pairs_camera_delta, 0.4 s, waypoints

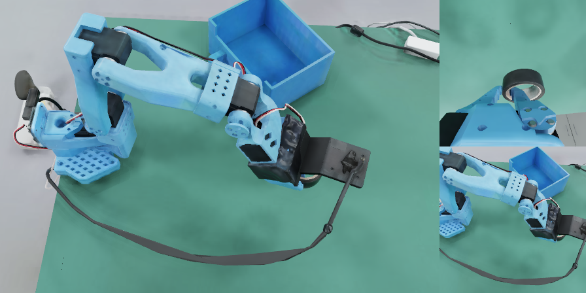R 100 33 558, 47 53 71, 27 -85 46, 9. Camera 583, 0 -48 -88

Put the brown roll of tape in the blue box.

position x=-24 y=-102 z=+11 rotation rx=+0.0 ry=-7.7 rz=-16.3 grip=-9
